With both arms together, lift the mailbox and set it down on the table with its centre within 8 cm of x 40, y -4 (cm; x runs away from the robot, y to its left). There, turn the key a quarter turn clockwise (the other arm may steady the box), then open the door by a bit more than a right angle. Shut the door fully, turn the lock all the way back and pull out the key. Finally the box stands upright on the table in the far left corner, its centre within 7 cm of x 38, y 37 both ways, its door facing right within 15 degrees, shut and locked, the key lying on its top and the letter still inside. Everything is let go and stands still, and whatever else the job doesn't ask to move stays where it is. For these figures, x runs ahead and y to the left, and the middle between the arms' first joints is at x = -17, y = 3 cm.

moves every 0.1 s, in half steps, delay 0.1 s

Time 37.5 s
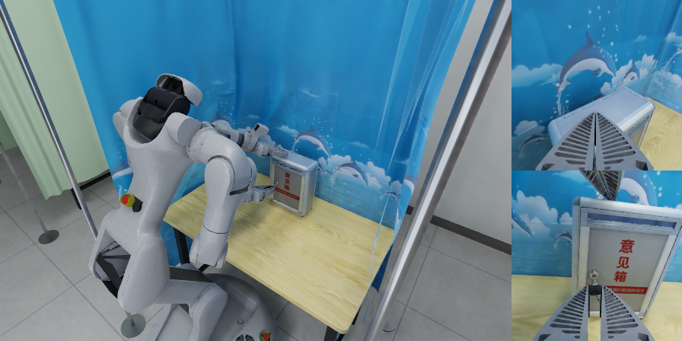C534 R521725546566534567574489434019e455671407 L539685560586545526528501404000e396674510

R485496492 L492524494
R493494501 L492524494
R494492502 L492524494
R497496503 L492524494
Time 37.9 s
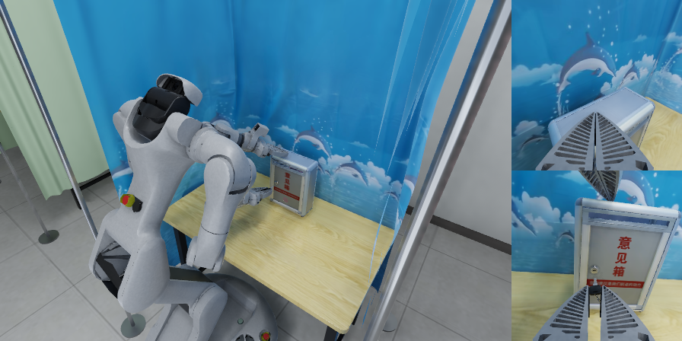C534 R519725543565534568574489434019e453670404 L539685560586545526528501404000e396674510

L492524494
L492524494
L492524494
L492524494
L492524494
L492524494
L492524494
L492524494
R505474496503498500490 L493504495
R509448492507494499490 L494486500497504505500
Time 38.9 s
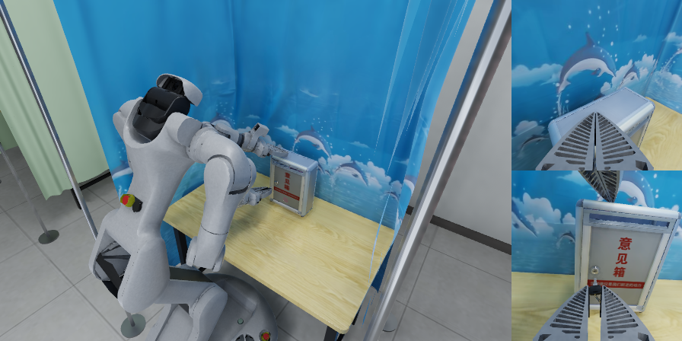C534 R519723544565533568574490434019e453670403 L539685560585545526528501404000e396674510

R516420481511492498490 L482474516
R520400475513492497490 L472462532500504500500
R523388472513490497490 L453476543
R523388472513490497490 L438492551
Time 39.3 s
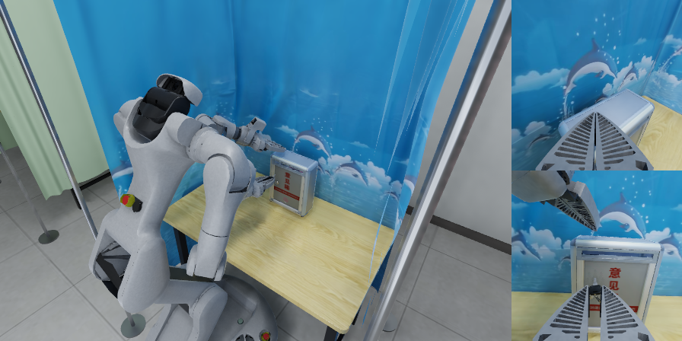C534 R522701541561523576578495438019e456670393 L533679565586547522526499403000e394671516

R529390478513490499490 L434504552
R532394485511490501490 L436512548502500499500
R555422511504490502490e516510512 L452544536503498495500
R570450535497490505490e526524554 L470574523502496490500
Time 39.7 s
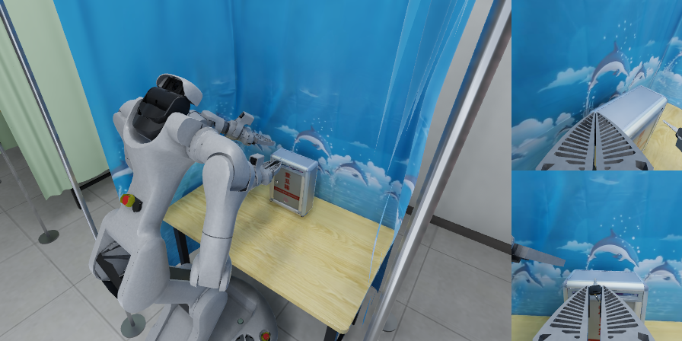C534 R529682539556517581582499443019e459670388 L523679575586545524526501403000e385670516

R577474552491492508490 L488592510501496489500
R579486561490494506490 L497596505502494487500
R563506551492496507490 L500586503502494487500
R548522540494498505490 L500578497502496490500
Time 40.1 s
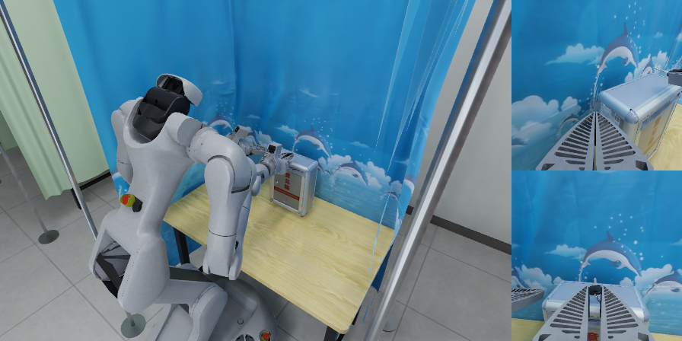C534 R543678548551525582585500447019e466675401 L521695579589536527529500404000e378672505

R525532523 L500546497
R511532509 L499520496
R503520503501498502532 L500506497
R500510500500498500532 L500506497
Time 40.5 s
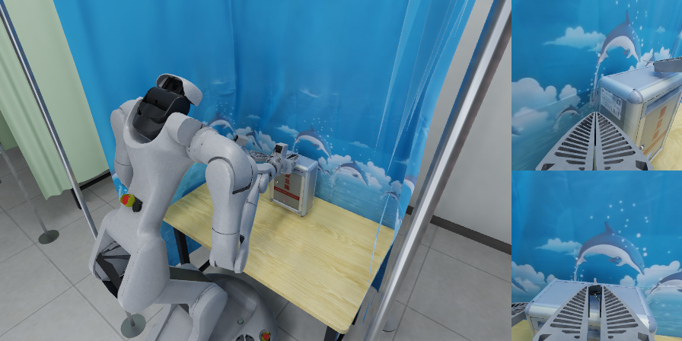C534 R548683552550527582585500448021e470676407 L521701579590532529530500405000e377673500

R499506498498500501526 L500506497
R500504500 L500506497
R500504500 L500504497
hold
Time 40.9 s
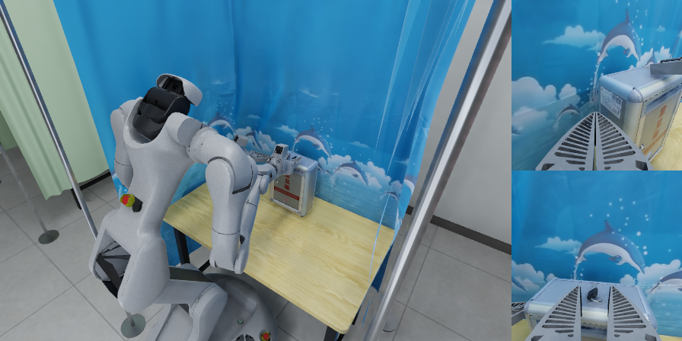C534 R548684552550527582585500448049e470676407 L521702579590533529530500405000e377673500

hold
hold
hold
R494478484500500497500
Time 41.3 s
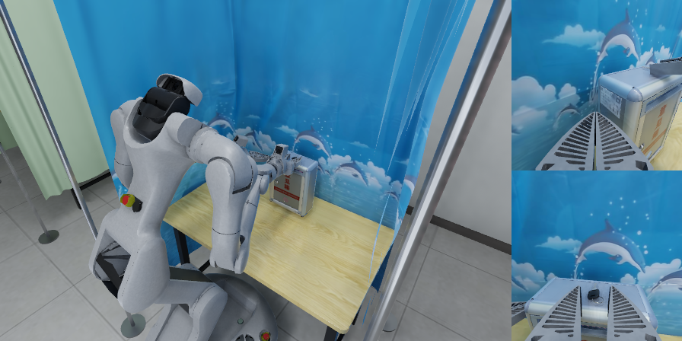C534 R548685552550528582586500448049e470676406 L521702578590533529530500405000e377673500

R489458469500500494500
R509468431495502473505
R533482400489506454505
R541494388487504445507
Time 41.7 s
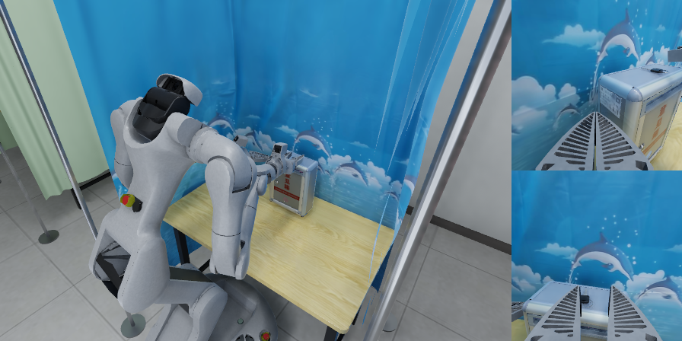C534 R550677543555522581584488447052e472675398 L521702578590533529530500405000e377673500

R541498388487502442505
R538514406478500445505
R527530427470498450500e532466424
R521540460459498459500e539482463
